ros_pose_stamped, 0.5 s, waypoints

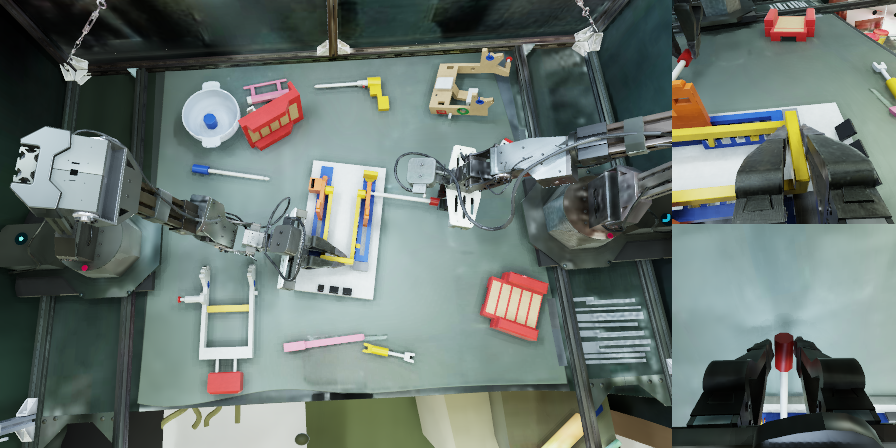R 47 -202 40, 5 22 -97, -98 19 -1, 16. L -60 10 49, -21 -94 -27, -98 22 0, 10. Camera -204 20 861, 26 -1 -97, -6 -100 -1
right_pose: {position: {x: 0.0475, y: -0.2017, z: 0.0401}, orientation: {x: -0.633, y: 0.766, z: 0.067, w: 0.090}}
right_gripper: {position: 0.0158}
left_pose: {position: {x: -0.0605, y: 0.0099, z: 0.0491}, orientation: {x: 0.497, y: -0.622, z: 0.378, w: 0.473}}
left_gripper: {position: 0.0097}

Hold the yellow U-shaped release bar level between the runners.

right_pose: {position: {x: 0.0516, y: -0.1787, z: 0.0453}, orientation: {x: -0.631, y: 0.765, z: 0.078, w: 0.099}}
right_gripper: {position: 0.0000}
left_pose: {position: {x: -0.0581, y: 0.0080, z: 0.0510}, orientation: {x: 0.499, y: -0.619, z: 0.380, w: 0.472}}
left_gripper: {position: 0.0000}
